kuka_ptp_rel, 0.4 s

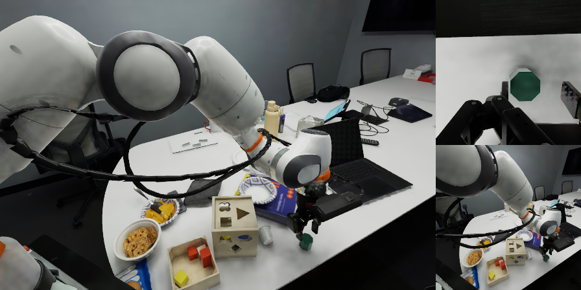R joints -32 55 -12 -88 -2 141 -86, 480 -488 68, -16 -13 -98, -71 70 3, 61. Camera 23 -415 646, 77 38 -51, 42 -91 -5

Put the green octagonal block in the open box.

PTP_REL {A1 0.10, A2 1.90, A3 -0.12, A4 1.07, A5 0.10, A6 0.87, A7 0.51}
GRIP(60.7)
